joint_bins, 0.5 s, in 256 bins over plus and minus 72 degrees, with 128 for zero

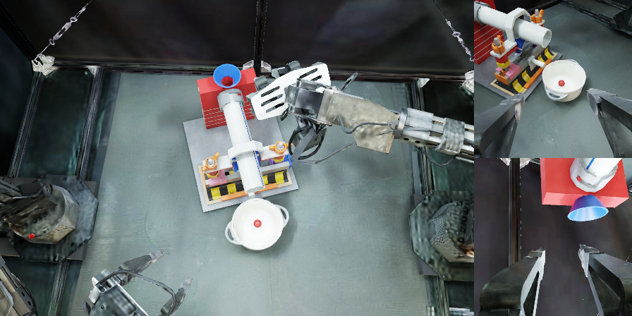R joints -17 4 -1 -36 54 -123, 239 -13 282, 61 38 -69, -51 86 2, 31. L joints -55 4 23 67 94 -123, -122 139 233, 72 -62 -31, -64 -77 3, 59. Camera -180 24 943, 36 2 -93, 5 -100 0

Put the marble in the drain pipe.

128 123 135 128 128 129 134 128 128 128 128 128 128 255
